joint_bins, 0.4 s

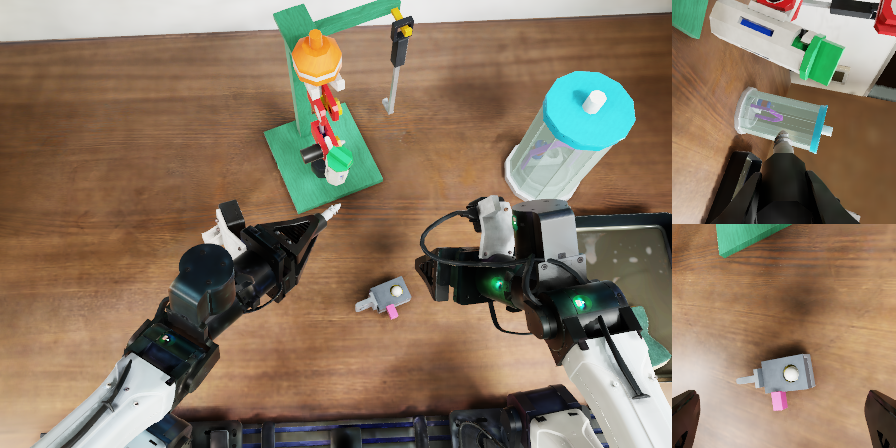R joints 8 50 35 -42 -23 13, 221 -147 152, 44 47 -77, 16 -88 -44, 82. L joints -32 56 19 21 13 -94, 263 37 199, 67 -68 -28, 30 -10 95, 22. Camera -1 5 890, 36 0 -93, -4 -100 -1

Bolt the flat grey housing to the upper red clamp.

120 159 143 112 119 55 221 128 128 128 128 128 128 0
